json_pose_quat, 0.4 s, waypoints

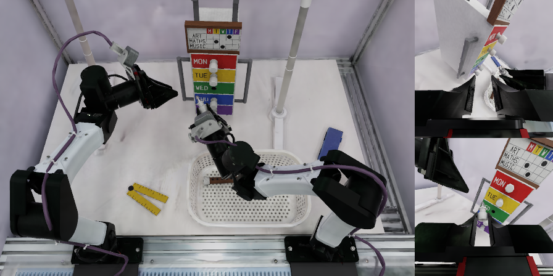R 314 22 272, 88 41 25, 30 -87 38, 23. L 372 115 289, 50 -87 -4, -77 -46 44, 37. Camera -175 0 944, 51 2 -86, 0 -100 -2
{"right": {"position": [0.314, 0.022, 0.272], "rotation": [0.014, -0.560, -0.253, -0.789], "gripper": 0.023}, "left": {"position": [0.372, 0.115, 0.289], "rotation": [0.475, 0.690, -0.210, 0.504], "gripper": 0.037}}

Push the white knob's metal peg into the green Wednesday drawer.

{"right": {"position": [0.315, 0.017, 0.261], "rotation": [0.007, -0.646, -0.163, -0.746], "gripper": 0.000}, "left": {"position": [0.398, 0.133, 0.262], "rotation": [0.401, 0.674, -0.300, 0.543], "gripper": 0.038}}
